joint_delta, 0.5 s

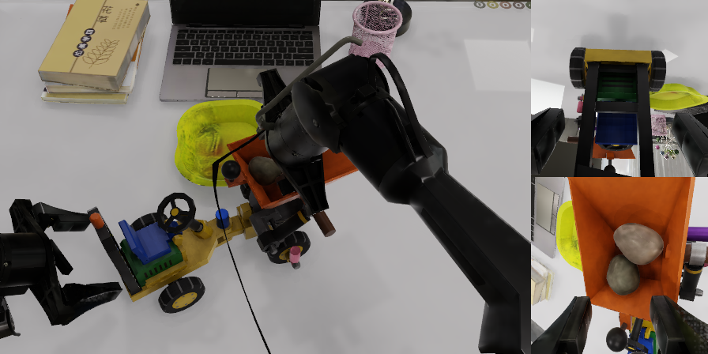R joints 30 103 -100 -1 59 102, 391 -56 206, 39 22 -89, -83 -34 -45, 47. L joints 3 88 -46 -59 53 -79, 299 169 128, 37 -63 -68, 87 49 1, 89. Camera 6 -37 726, 56 -1 -83, -1 -100 0

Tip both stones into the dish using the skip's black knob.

R500501492502510497499 L500500500500500500501
